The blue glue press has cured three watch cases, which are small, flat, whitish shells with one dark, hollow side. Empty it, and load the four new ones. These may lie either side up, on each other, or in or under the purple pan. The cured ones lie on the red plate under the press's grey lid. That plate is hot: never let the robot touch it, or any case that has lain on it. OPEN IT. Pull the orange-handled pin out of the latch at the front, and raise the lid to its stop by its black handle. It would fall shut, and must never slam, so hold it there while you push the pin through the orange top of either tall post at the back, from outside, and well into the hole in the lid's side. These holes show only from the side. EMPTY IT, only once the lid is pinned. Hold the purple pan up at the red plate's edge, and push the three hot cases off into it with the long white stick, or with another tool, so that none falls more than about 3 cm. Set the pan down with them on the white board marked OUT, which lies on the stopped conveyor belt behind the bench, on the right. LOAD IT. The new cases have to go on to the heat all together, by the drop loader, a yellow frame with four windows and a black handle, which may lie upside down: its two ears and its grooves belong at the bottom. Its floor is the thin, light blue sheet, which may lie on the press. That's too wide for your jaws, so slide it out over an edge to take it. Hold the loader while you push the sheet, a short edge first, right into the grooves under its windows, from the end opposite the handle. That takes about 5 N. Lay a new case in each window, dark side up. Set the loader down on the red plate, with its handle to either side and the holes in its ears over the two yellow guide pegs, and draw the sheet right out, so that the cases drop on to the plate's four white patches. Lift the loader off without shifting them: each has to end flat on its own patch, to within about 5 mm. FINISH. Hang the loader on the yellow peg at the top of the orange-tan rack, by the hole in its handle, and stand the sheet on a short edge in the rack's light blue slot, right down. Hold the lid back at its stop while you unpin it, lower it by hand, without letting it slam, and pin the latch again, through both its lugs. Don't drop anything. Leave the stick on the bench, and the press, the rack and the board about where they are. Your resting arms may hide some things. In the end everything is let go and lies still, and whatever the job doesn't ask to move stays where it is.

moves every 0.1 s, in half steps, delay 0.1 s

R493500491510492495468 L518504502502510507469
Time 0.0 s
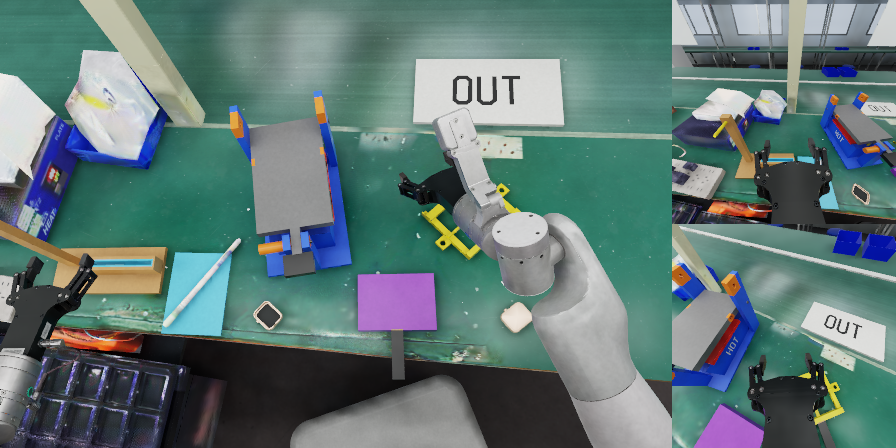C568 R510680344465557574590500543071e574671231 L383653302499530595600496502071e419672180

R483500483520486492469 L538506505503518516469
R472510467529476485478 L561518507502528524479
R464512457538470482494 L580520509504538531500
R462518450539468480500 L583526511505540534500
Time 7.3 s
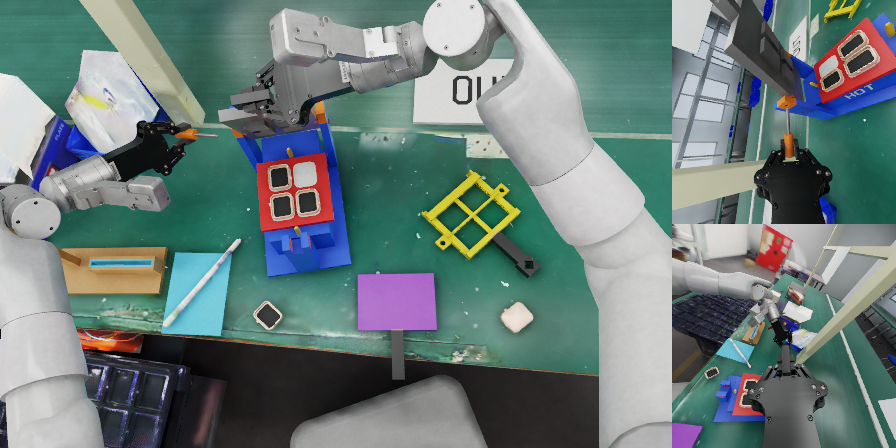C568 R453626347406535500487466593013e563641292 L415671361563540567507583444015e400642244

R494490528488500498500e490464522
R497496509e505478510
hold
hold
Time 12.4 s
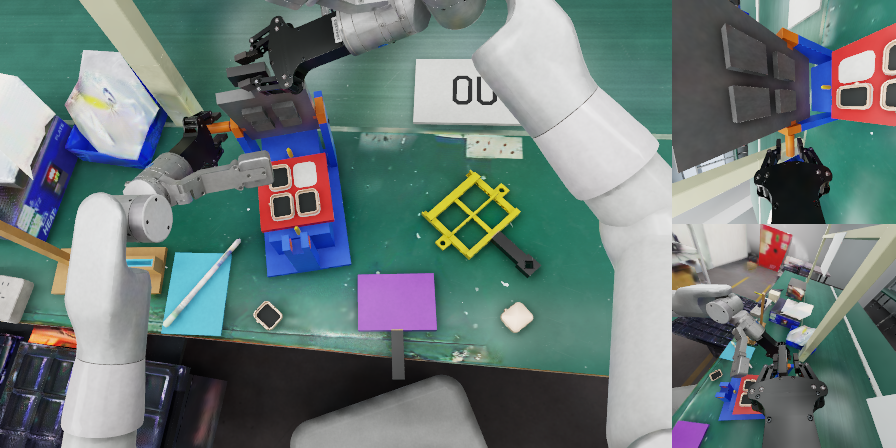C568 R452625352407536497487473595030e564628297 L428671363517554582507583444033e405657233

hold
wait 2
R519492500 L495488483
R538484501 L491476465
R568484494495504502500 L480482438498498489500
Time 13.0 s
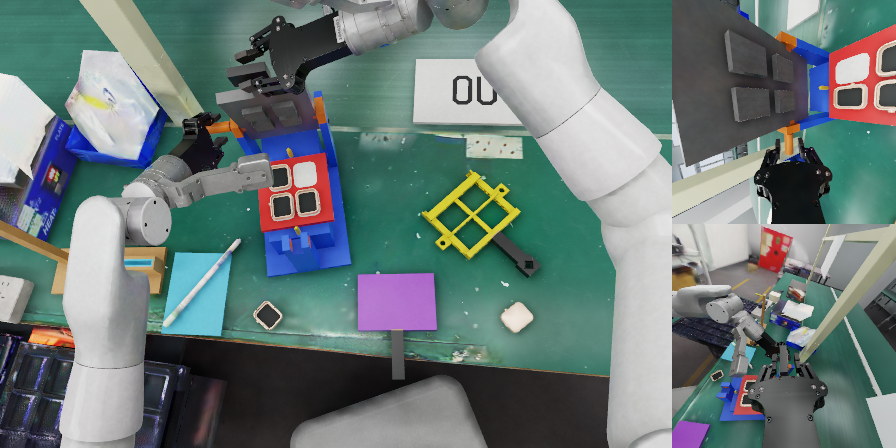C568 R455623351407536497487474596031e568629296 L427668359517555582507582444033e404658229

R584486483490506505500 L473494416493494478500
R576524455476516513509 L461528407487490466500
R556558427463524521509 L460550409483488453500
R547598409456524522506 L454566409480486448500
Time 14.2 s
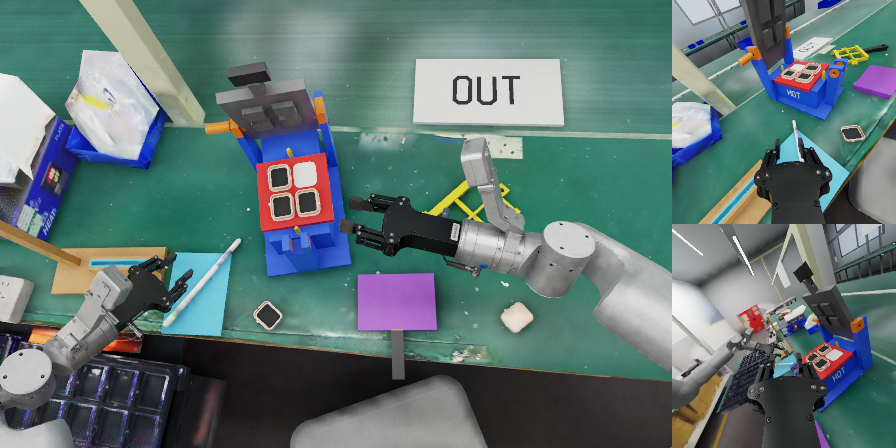C568 R484657310405495531525551583039e605645237 L407695305554545572575512436033e403666188

R540600412452524527500 L473540450488492474500
R539600410452524527500 L487518476494496487500e480482480
R538600412453526526500 L494508492e472478484
R537598413453526526500e466502392 L498506495
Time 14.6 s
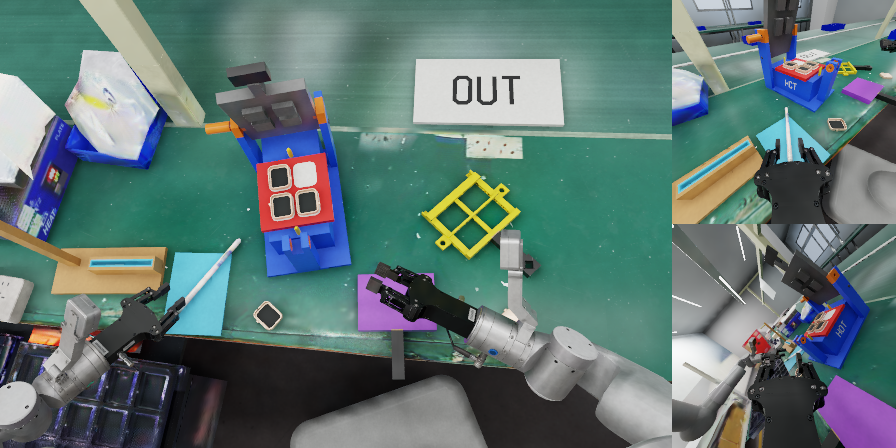C568 R492675294414489550524578558039e603645216 L403700299556542571578500438033e402665183

R538598416455526526500e458502398 L499504497
R540598419454526528500
R536598417455526526500 Le483486494
R535598421456526527500 Le479482493
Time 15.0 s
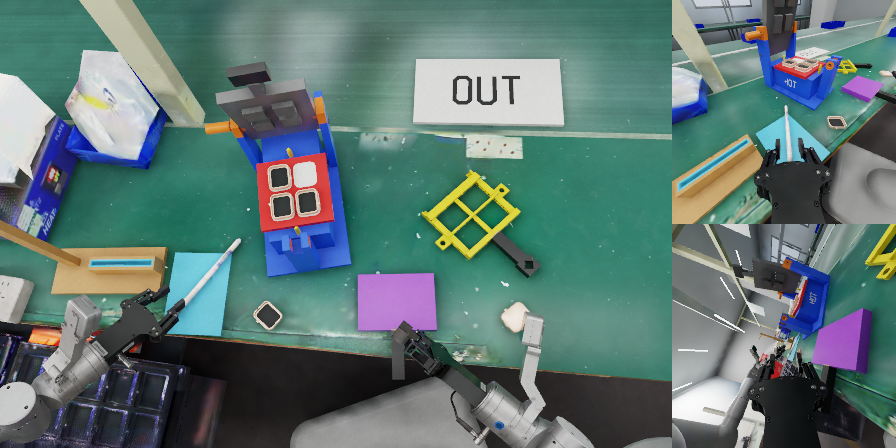C568 R500694278427492568514595527039e596645199 L403700299556542571579500438033e400663182

R532600422456526527500 L499504497
R523582440465520520500
R513558458476514515500
R507528481489506507500
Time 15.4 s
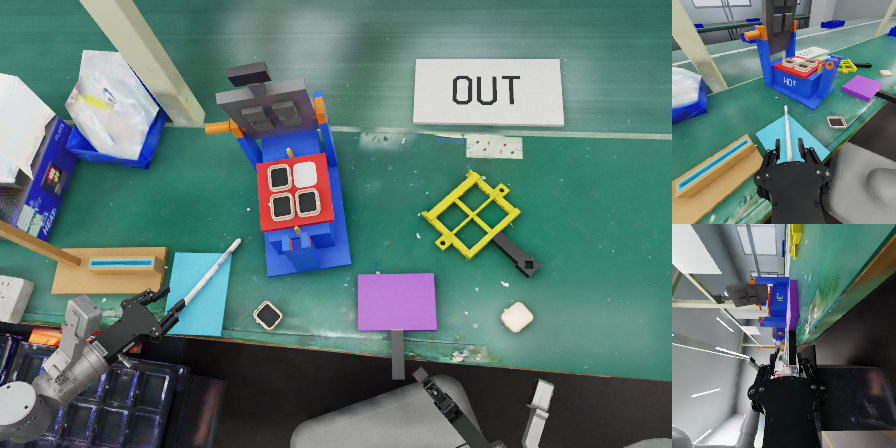C568 R506710266438500579501600501039e589646190 L403700299556542571578500438033e398662181

R501510492 Le487488495
Re494500494 Le489490496
Re494500494
hold
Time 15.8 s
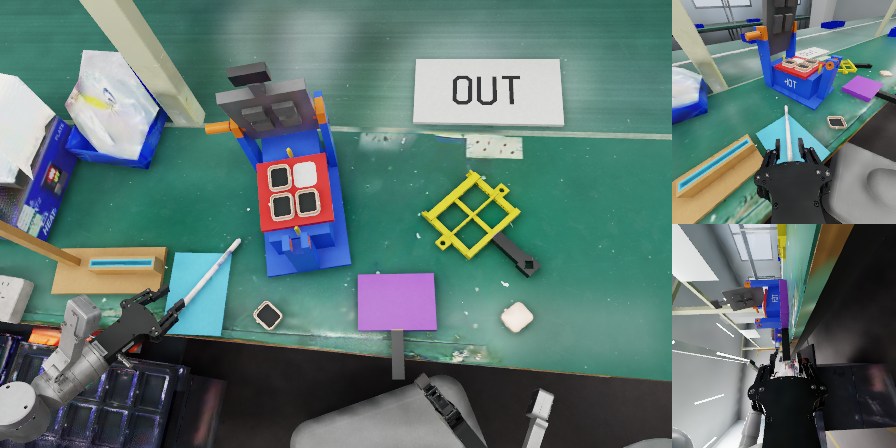C568 R506711265439500579500600500039e587647189 L403700299556543571578500438033e397661181

hold
hold
R492500504500500500491
R485500507500500500491
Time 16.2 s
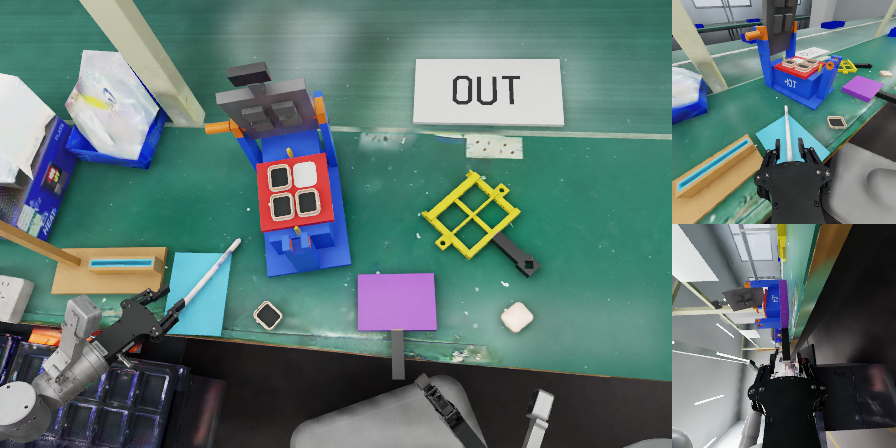C568 R506712265439501579501600500037e586647189 L403700299556542571578500438033e397661181

R474500514500500500493
R467498520
R465496521
R465496521
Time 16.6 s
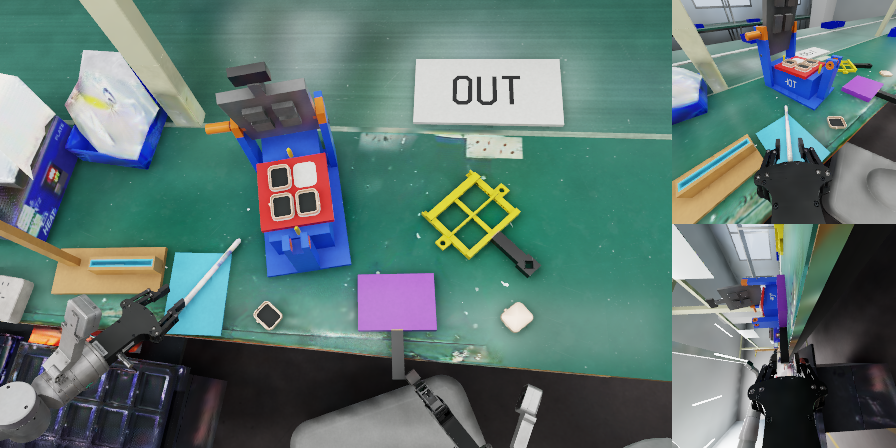C568 R500712268439501579501600499031e584649189 L403700299556542571578500438033e397660181

R471496517
R478498513
R488498509
R494498504
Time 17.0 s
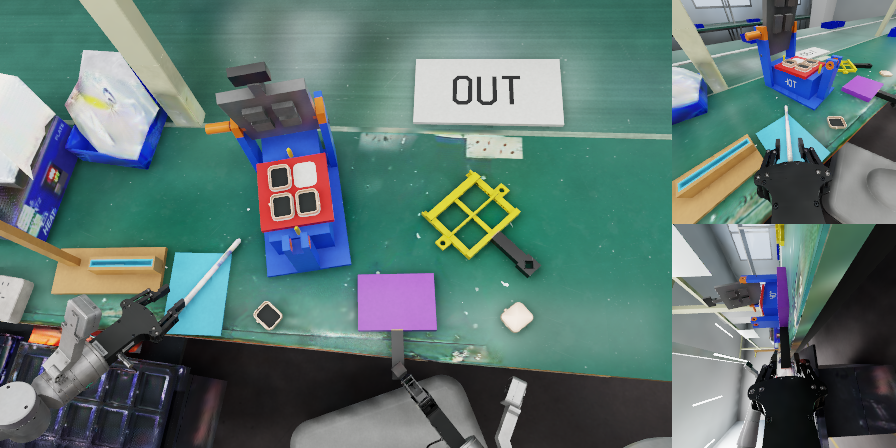C568 R496712270439501579501600500031e582651190 L403700299556542571578500438033e397660181

R497498503502500501469
R497498503502500501469
R497498501500500500480
R497498501499500502483
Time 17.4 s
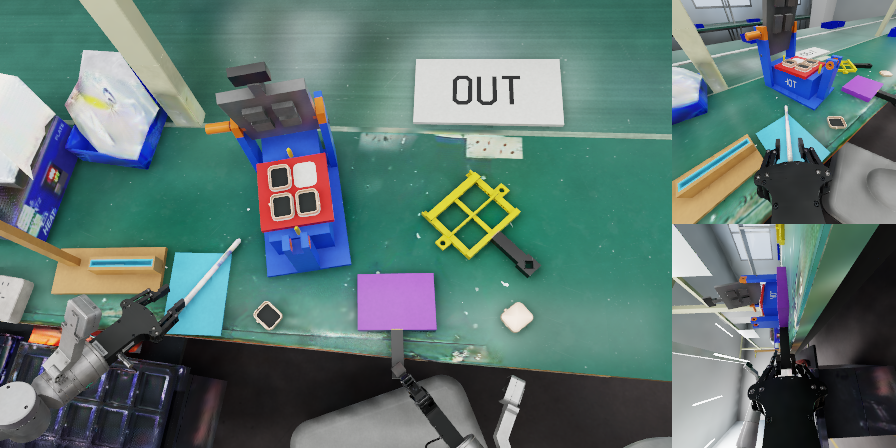C568 R496712271439501579501600500017e582652190 L403700299556542571578500438033e397660181

R500498500499500502483
R500500500500500500483
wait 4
R500486500
R500470500
R503452499503500499490
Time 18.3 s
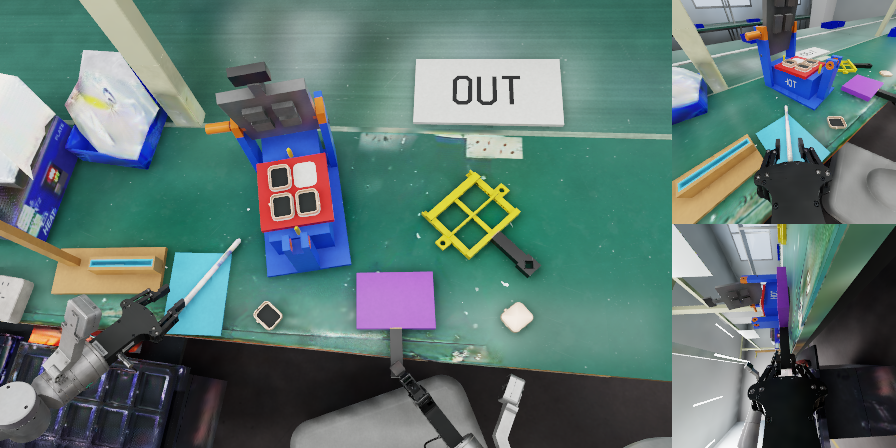C568 R496709271439500579500600500017e583650189 L403700299556542571578500438033e397660181

R504444499504500495490
R516448503522500469490
R527458508540502448490
R547468510544506441490
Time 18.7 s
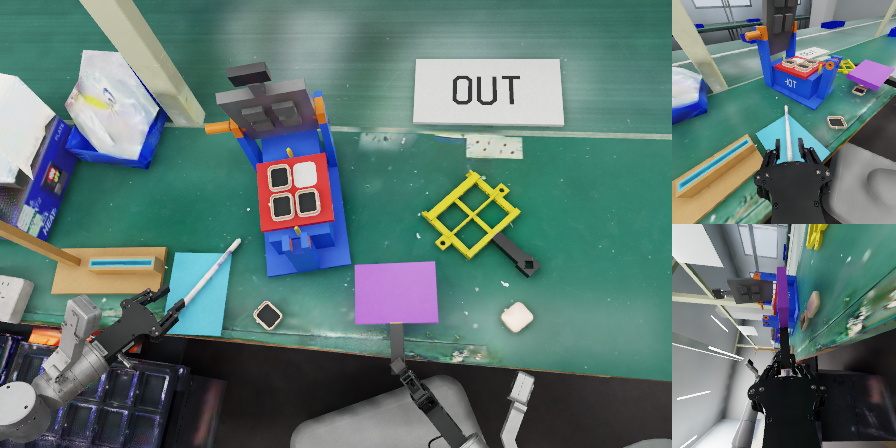C568 R498699272439500579521597516017e588644187 L403700299556542571578500438033e397660181

R561474509542506441490
R577478504541508438490
R589480502541510438490e510446472
R601486498539512439490e499442461
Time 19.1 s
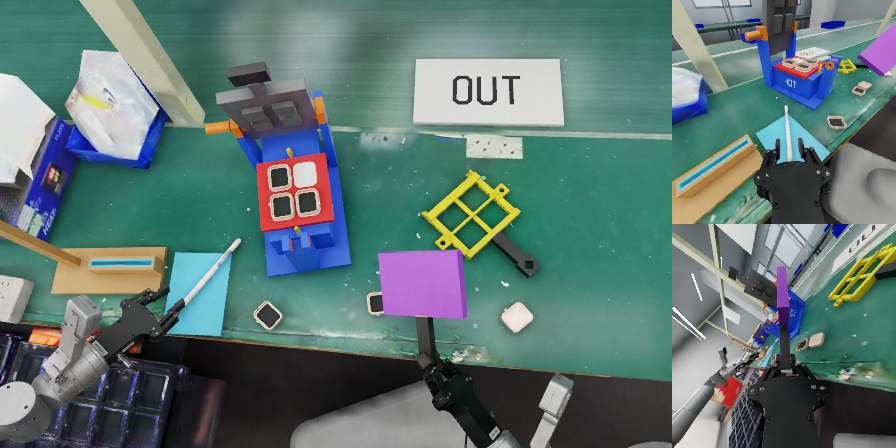C568 R512693274443499582560568542017e591636184 L403700299556542571578500438033e397660181

R611490497537516439490
R619494494534518436490
R624498491532520435490
R626502487529524436490
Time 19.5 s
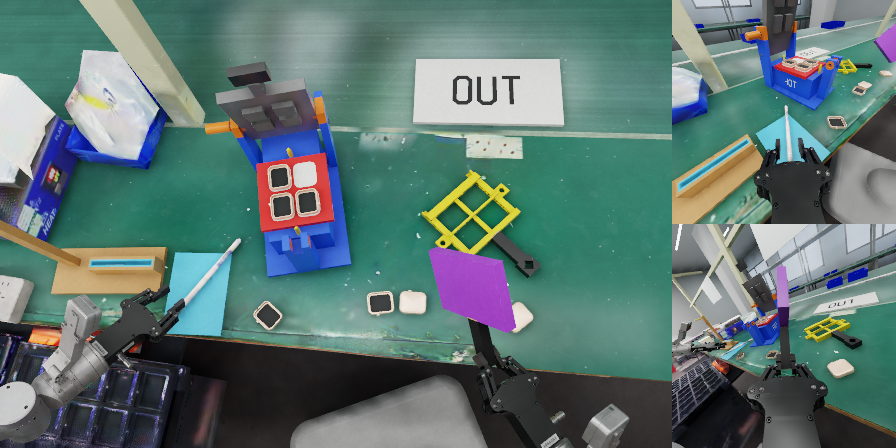C568 R534690273453500588586522546017e585627175 L403700299556542571578500438033e397660181

R626504487527526437490e411486441
R628508486525526437490
R631510485524528434490
R624512485522532433490
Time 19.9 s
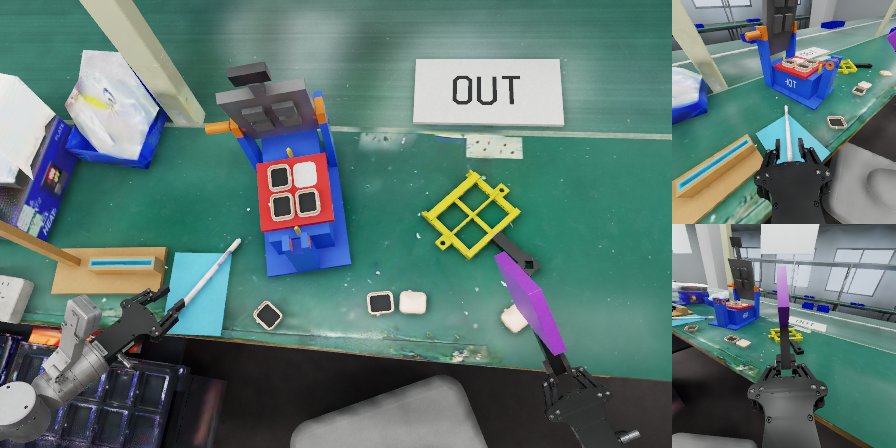C568 R558692270467501594590471532017e569626167 L403700299556542571578500438033e397660181

R620512485519534435490
R612514485515536433490e453526500
R603514484513534433490
R594518480508534429490
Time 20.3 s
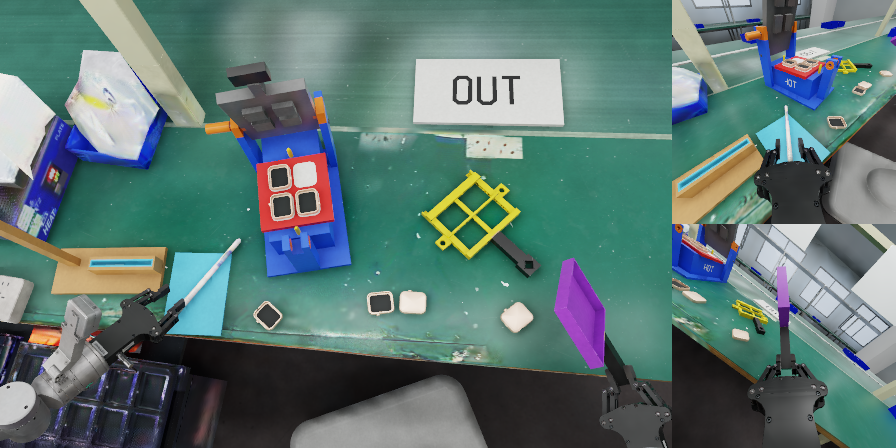C568 R579695267489502599572431509017e555632165 L403700299556542571578500438033e397660181

R590520479506536424490
R569520480500536430490
R552524480494538434490e509496499
R530528481490536439490e509496499
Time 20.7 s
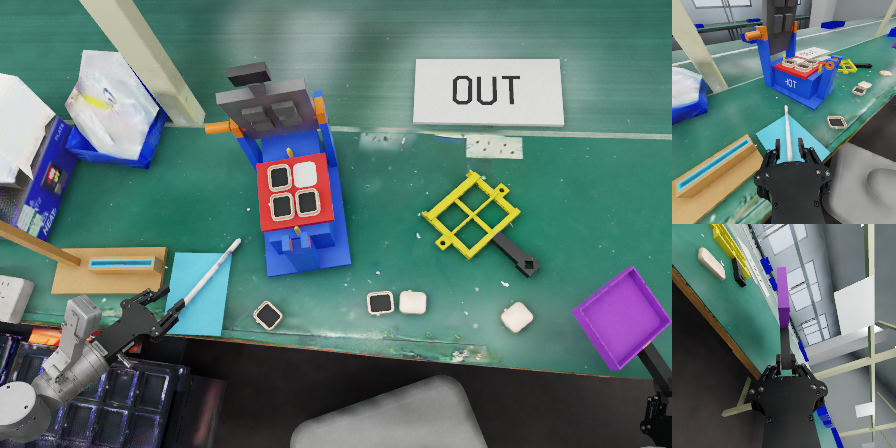C568 R594700263517500598526403496017e555633165 L403700299556542571578500438033e397660181

R519532483487532442490
R508540490492518468490
R501548498499506491490e531532520
R499540502e548520519
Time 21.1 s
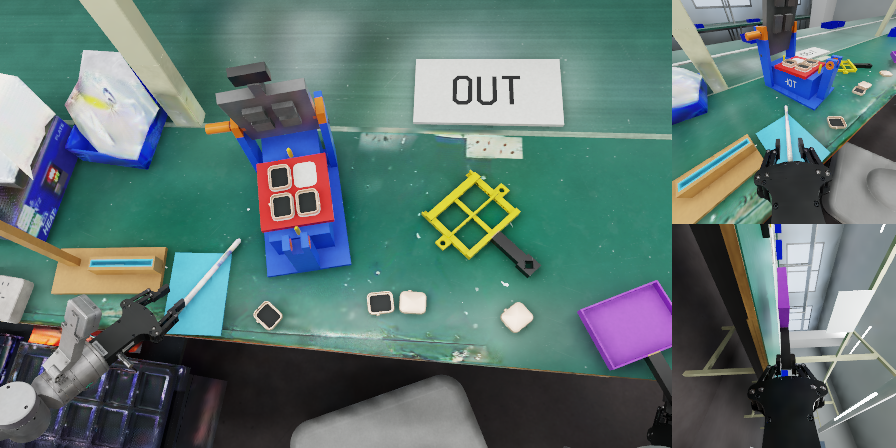C568 R597708260532500595500400500017e556635166 L403700299556542571578500438033e397660181

R498526506
R501514504
R501510503e533504510
R502504501e531498507
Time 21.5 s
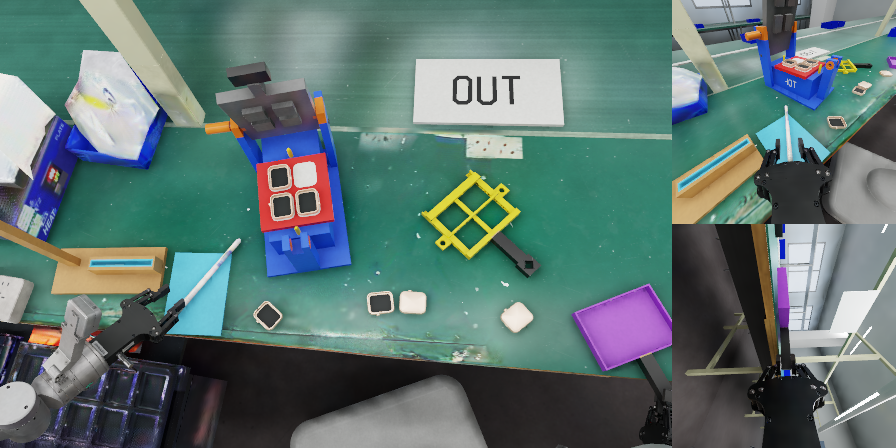C568 R597712260532500595500400500017e562638169 L403700299556542571578500438033e397660181

hold
hold
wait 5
R500500500500502500519
R500500500500500500519
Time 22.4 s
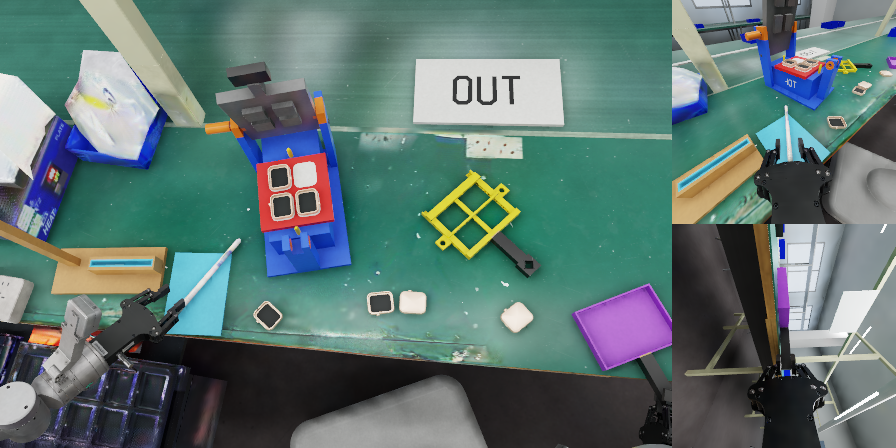C568 R597712261532500595499400500018e565638169 L403700299556542571578500438033e397660181

R497500501500500500517
R497500501500500500505
hold
hold
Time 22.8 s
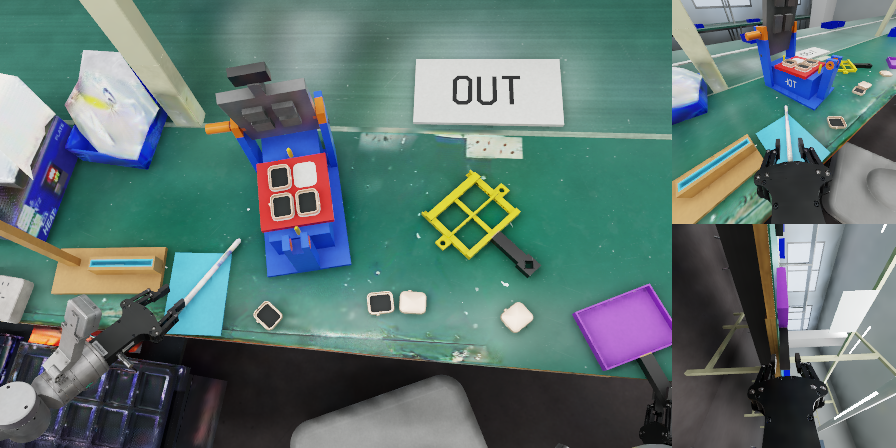C568 R597712261532499595499400500034e564637169 L403700299556542571578500438033e397660181

hold
R494502481
R488502462
R505514444491512507507
R523524440481522512507e510460484
R547530453476530521505e526454488
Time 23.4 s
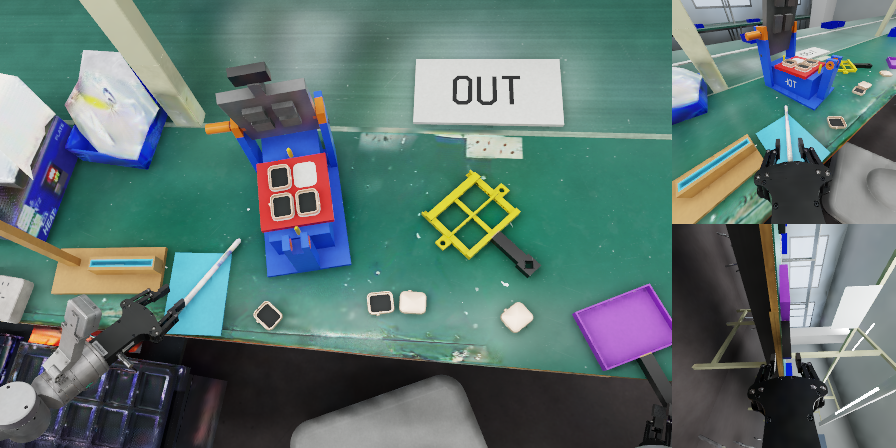C568 R600716250542510590507401508040e564633167 L403700299556542571578500438033e397660181

R559536472472530526500
R567532479475532529500
R573528479478532531500e542460500
R576526483483530536500e562458510
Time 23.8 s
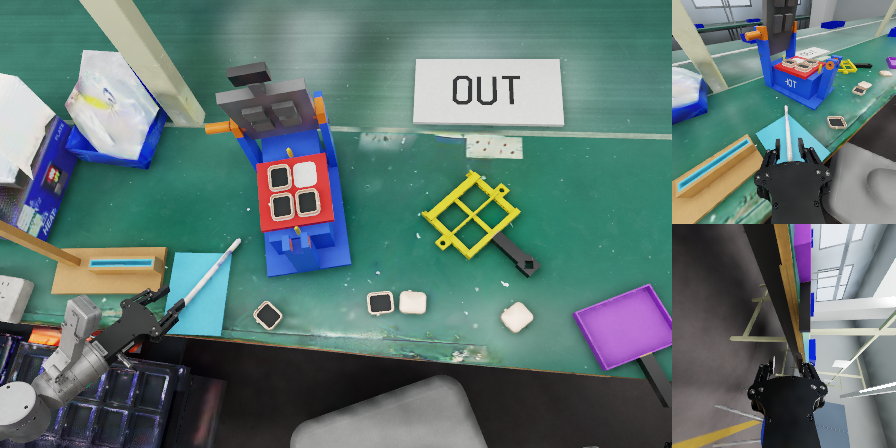C568 R612723245557533575529406519041e568626166 L403700299556542571578500438033e397660181

R573526492484522539500
R573506505489520543500
R570490517493518544500
R535460538497512545500
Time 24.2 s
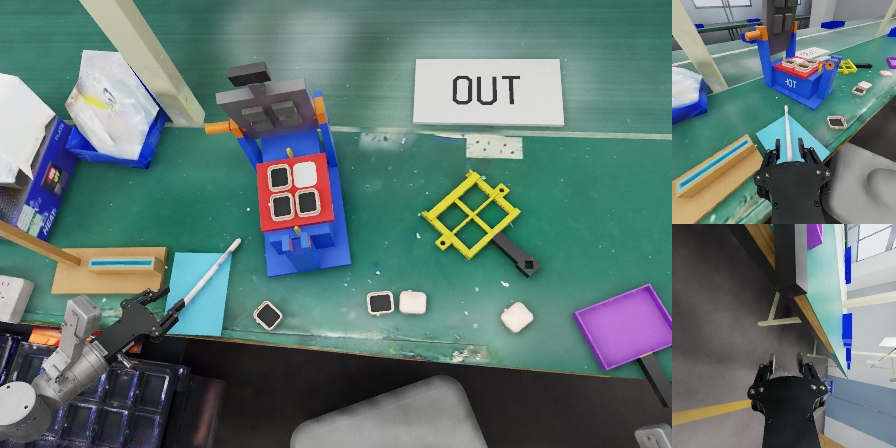C568 R626727245553558562562424519041e577617167 L403700299556542571578500438033e397660181

R503440552500508547500
R472432556504502548500
R457436550507498547500e448484473
R451438542513498547500e444502474
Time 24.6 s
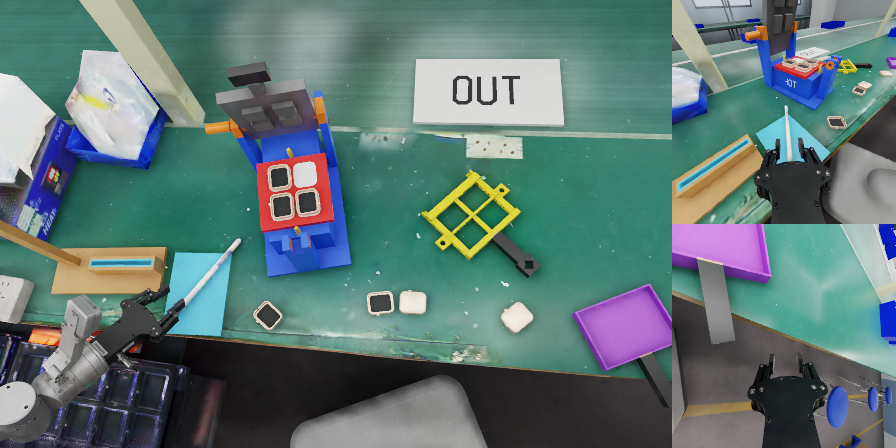C568 R620716255530574561586451517041e578608167 L403700299556542571578500438033e397660181

R449442541515496546500
R444448539518488545500
R437454535519482543500e489516496
R436464526519480541500e488530498
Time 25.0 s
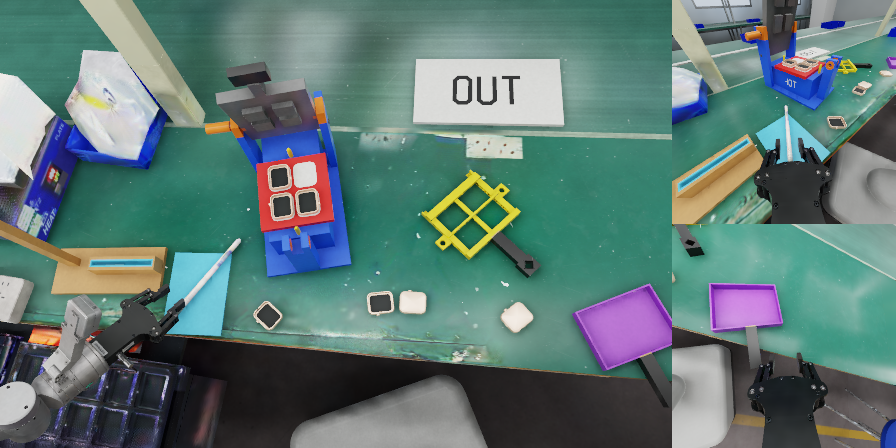C568 R607706263498571570596482521041e573609164 L403700299556542571578500438033e397660181

R430468528523478538500
R446480519518482528500
R457490514512486519500e495536502
R478496509507492509500e489530500
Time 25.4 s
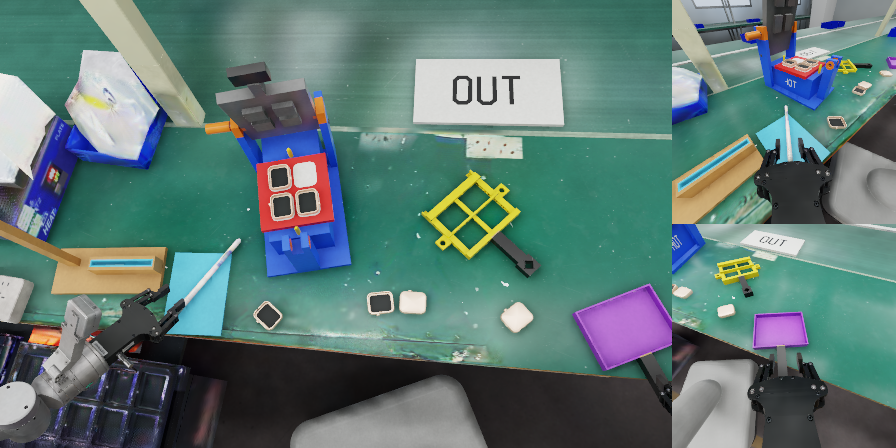C568 R594701266473559576594500534041e573613164 L403700299556542571578500438033e397660181

R499496508
R504498501
hold
hold
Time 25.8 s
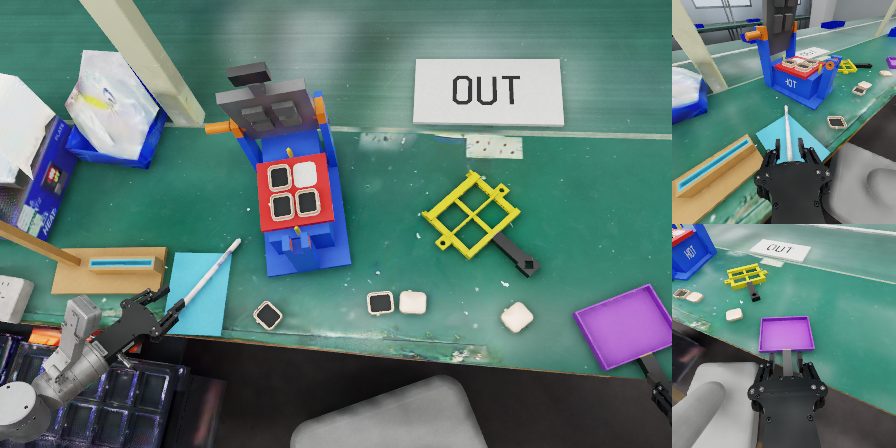C568 R593701267473558577594500534041e572616165 L403700299556542571578500438033e397661181

R501508503500500500490 L502508501500500500489
R501516503500500500490 L502516501500500500489
R500526506502500501492 L505526504501500498492
R499532508e499536508 L506530506
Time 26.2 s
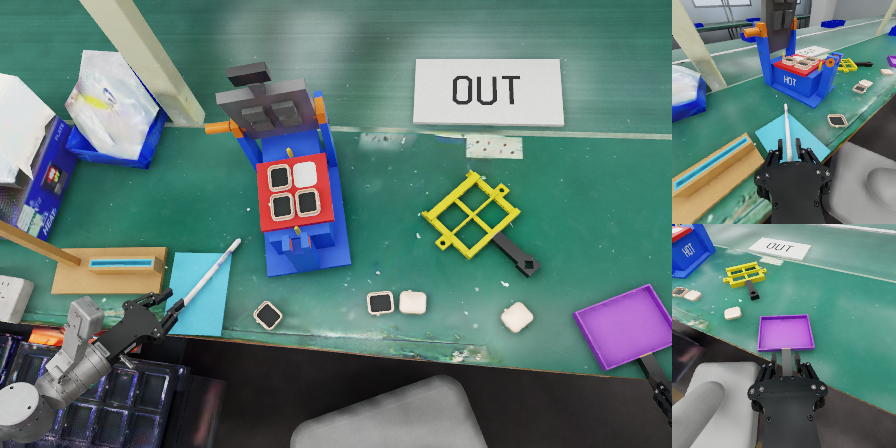C568 R594704267473558577594499534032e572618165 L403703299556542571578500438023e398661181

R499536510e501538509 L506534506
R498536512 L506534506e497500514
R499528508 L506526506e494498511
R499520508 L503520503
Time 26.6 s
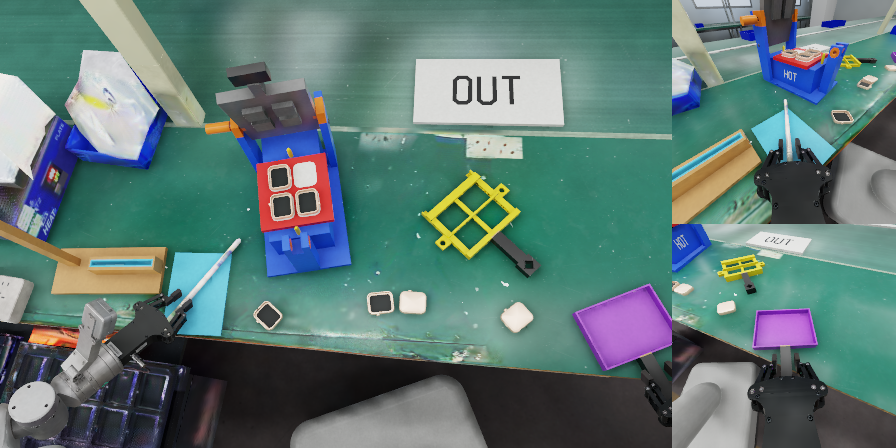C568 R594710268473557577594499534031e572624166 L405710300557542571578500438022e398662183

R499510504 L501508504
R499502504
R499500502502500501477 L501500503500502500478
R499500502502500501477 L502500501500502500478
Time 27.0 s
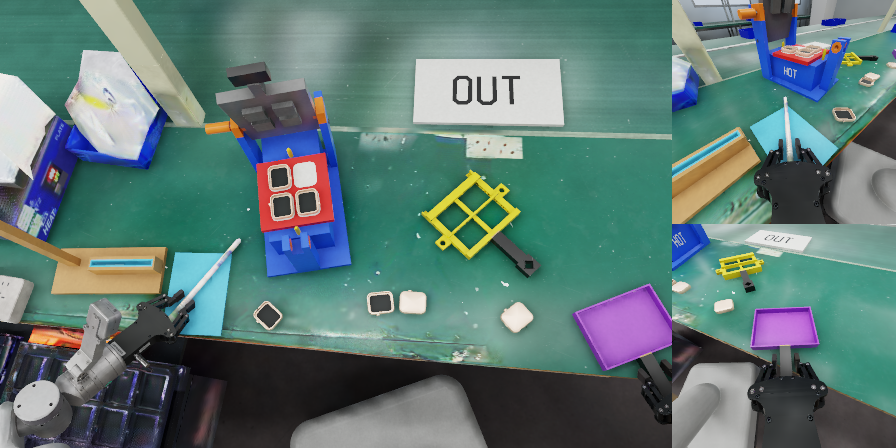C568 R594711269473557578594499534024e573625167 L405711300557542571578500438012e398662184

R499502502499500502484 L502498501500500500488
R498500499499500502489 L502498501500500500490
R498500499500500500488 L500500500500500500490
R498500499500500500488 L500500500500500500490
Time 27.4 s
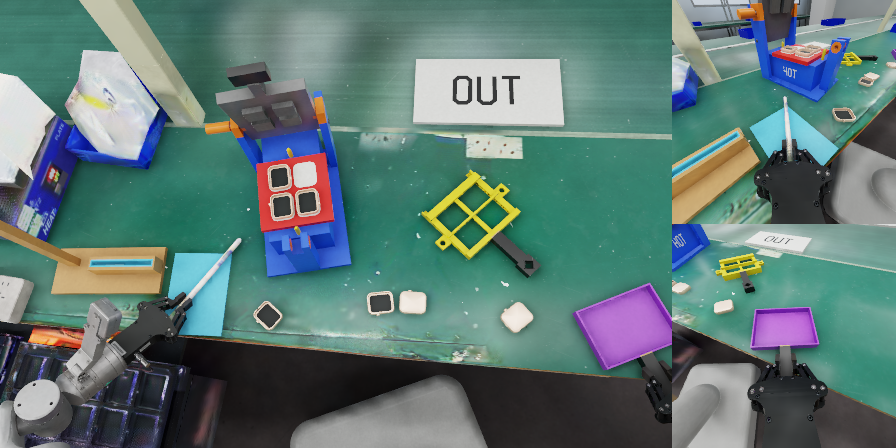C568 R594711269472557578594500534020e573625167 L405711300557542571578500437011e398662184

hold
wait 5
R500480500 L500480500
R497460501 L500460500
R464444530500480500490 L502420501498514506490
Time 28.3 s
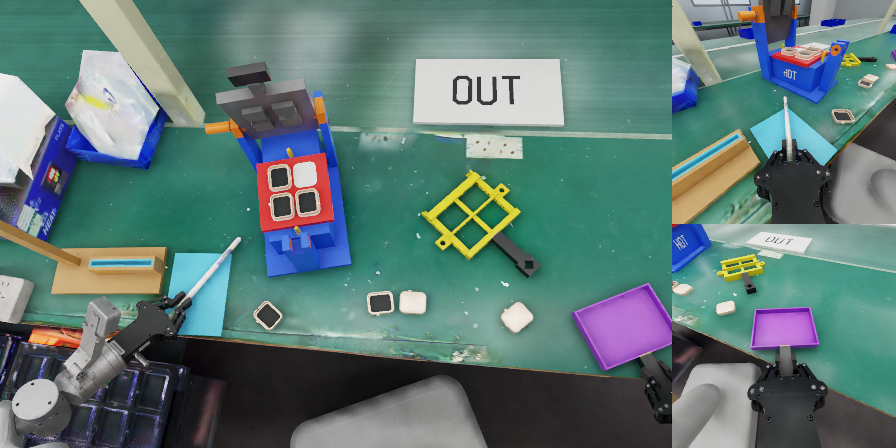C568 R593708269472557578594500534020e575624168 L405707301557542571578499438011e396660185

R425444554500460500490 L504392499495526509490
R407454582503450499490 L507372515490528516490
R406472590503450499490e567548556 L518376521486526521490e427430544
R404482602503448499490e574570577 L538392543484520526490e435430568
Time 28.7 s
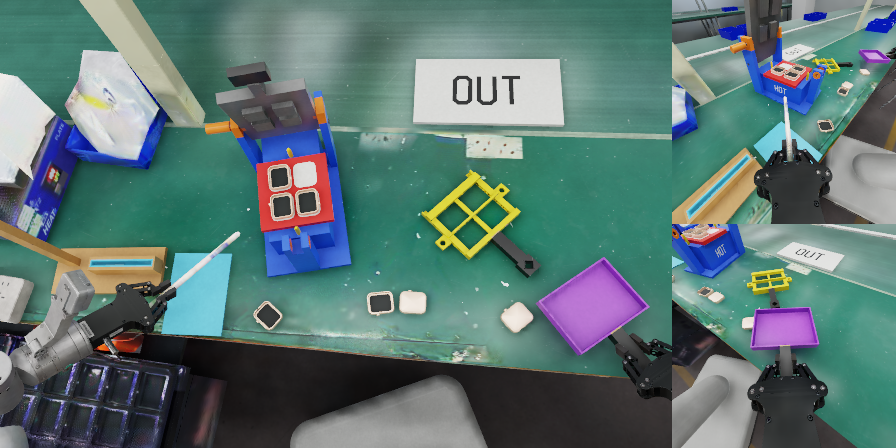C568 R577701281450558564580501560020e585624174 L408685302565552556566499425011e387653191

R405484611506450500490 L552414557478514531490
R405490611504448501490 L554448557483508524490
R409494608502448501490 L544474554490504516490
R410494610504448499490 L526498528495502509490e489474536
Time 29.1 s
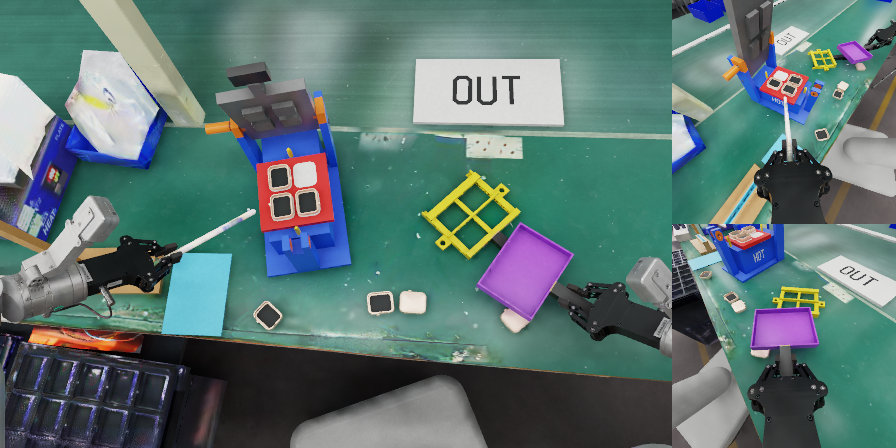C568 R558701301431558543554502584020e600635197 L417675312557570544561499421011e380644204

R410496610504450499490 L509496510e483470507
R412496611504450499490 L492502499
R413494613506450500490
R415488618506450500490
